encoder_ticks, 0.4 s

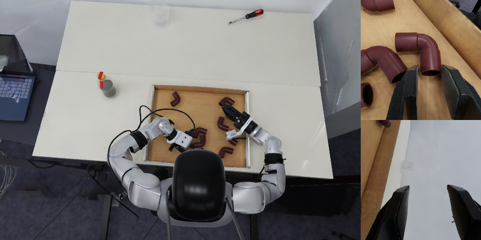R joints -19 -41 5 17 -68 -51 -21, 330 -112 119, 62 79 -1, -12 11 99, 38. L joints -46 46 -62 4 -22 -5 -68, 176 8 18, -43 -67 -60, -85 53 2, 23. Camera -24 53 1003, 32 0 -95, 5 -100 2
1837,1586,2107,2244,1274,1471,1813,38,1521,2570,1347,2092,1800,1995,1277,23

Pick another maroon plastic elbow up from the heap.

1825,1589,2118,2247,1275,1456,1816,38,1514,2576,1350,2075,1794,2014,1281,9
